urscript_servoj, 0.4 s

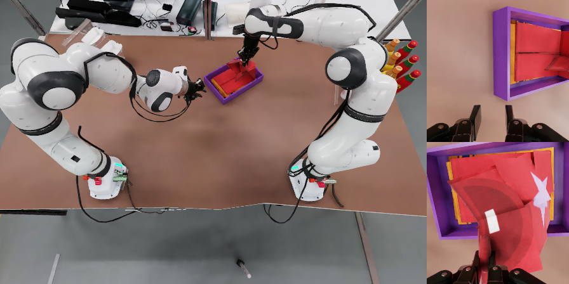R joints 1 30 31 -90 -6 109 1, 556 -199 216, -17 9 -98, 52 -84 -16, 12. L joints -37 13 -17 -142 -4 193 -82, 391 35 172, 37 -50 -79, 46 -64 62, 28. Camera -245 -20 1088, 36 -1 -93, 1 -100 1
servoj([0.0131, 0.5314, 0.5467, -1.5626, -0.1044, 1.8969, 0.0203]) # right
rq_move(220) # right
servoj([-0.6448, 0.2338, -0.2897, -2.4846, -0.0696, 3.3737, -1.4363]) # left
rq_move(171) # left

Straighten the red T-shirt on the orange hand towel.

servoj([-0.0005, 0.4867, 0.5568, -1.7455, 0.0015, 2.1296, 0.0795]) # right
rq_move(255) # right
rq_move(173) # left
